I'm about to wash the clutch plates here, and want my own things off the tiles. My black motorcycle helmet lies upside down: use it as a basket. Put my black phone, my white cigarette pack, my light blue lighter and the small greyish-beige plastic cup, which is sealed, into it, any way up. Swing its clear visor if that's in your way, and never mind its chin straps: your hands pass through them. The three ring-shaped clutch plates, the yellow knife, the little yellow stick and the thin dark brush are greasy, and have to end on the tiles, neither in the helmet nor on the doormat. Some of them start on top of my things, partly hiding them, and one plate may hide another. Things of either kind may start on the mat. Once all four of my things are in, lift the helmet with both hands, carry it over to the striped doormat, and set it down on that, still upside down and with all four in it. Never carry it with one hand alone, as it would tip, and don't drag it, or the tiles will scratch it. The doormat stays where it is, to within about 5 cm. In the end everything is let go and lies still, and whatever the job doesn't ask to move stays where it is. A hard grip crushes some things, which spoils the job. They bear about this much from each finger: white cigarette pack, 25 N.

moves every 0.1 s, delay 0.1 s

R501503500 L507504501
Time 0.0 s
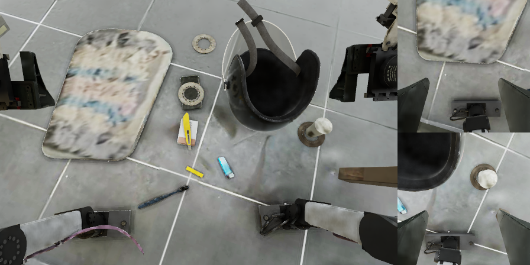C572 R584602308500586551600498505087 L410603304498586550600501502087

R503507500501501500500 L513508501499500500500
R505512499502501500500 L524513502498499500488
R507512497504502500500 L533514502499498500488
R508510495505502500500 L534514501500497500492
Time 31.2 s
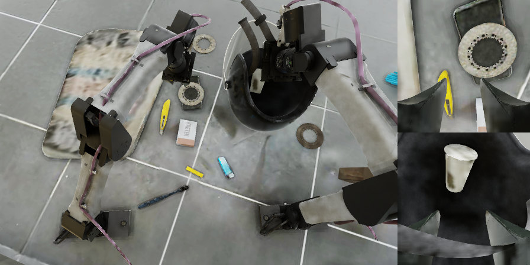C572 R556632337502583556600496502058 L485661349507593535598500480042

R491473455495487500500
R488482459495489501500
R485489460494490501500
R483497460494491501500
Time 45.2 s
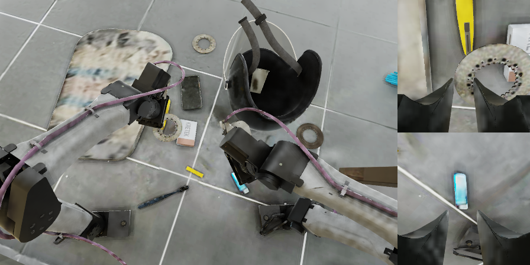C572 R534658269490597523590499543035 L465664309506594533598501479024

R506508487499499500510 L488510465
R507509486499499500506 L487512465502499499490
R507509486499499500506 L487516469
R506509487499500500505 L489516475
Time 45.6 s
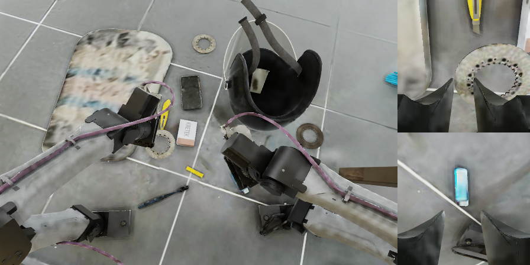C572 R535659267489597523589499545047 L460667296508593534598499478024

R506509489 L492516481501498500490
R505509490499500500500 L494514486
R505509491 L497514493
R505508492 L499514498
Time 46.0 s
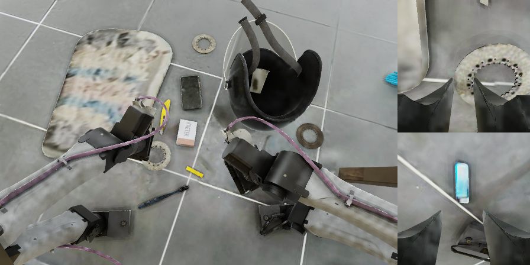C572 R535660265489597522589500545050 L457671289509593535598498478024

R505508492 L500514501
R504508492499500501500 L500514500
R504508492 L500514500
R504507493 L499513500
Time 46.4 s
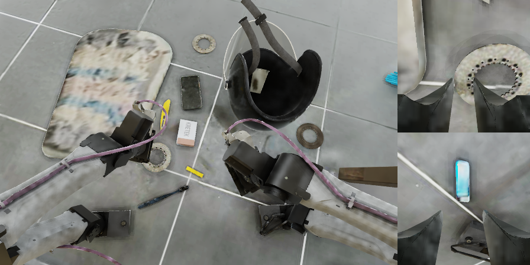C572 R536660264488597522589500546050 L458674289510593537598498478024

R504508492499499500500 L499514501499498502490
R505510491 L499515501499498502490
R505510491 L499515500498498503490
R504508493 L498512500498498503490
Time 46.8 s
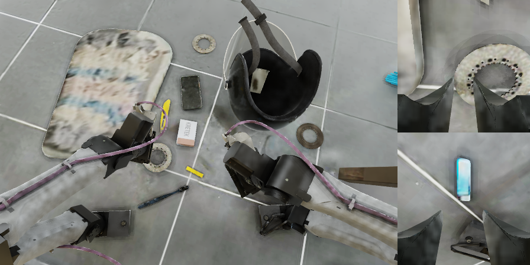C572 R536661263488597521588501547050 L458676289511592537598497478024

R504507495 L499510501498498503490
R504507495 L499509501499498502490
R504507495 L499508501499498502490
R504507495 L499508501498498502490
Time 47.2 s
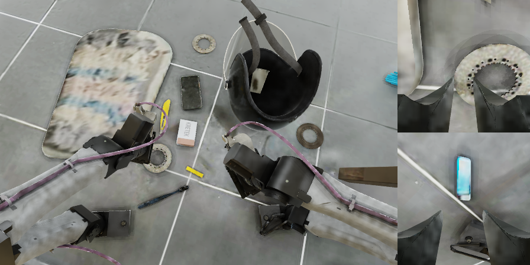C572 R536662262488597521588501547050 L458676289510592537598498479024

R503505497 L499507500498499502490
R501502498 L500504501
L501500502
L501499502
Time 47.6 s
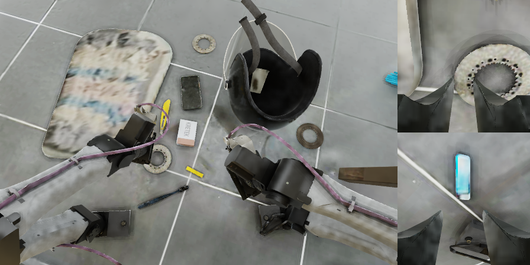C572 R537663261488597521588501547050 L457678289508593535598499480024

L501499502
L501499502
L501499502
L501498502
L501498502
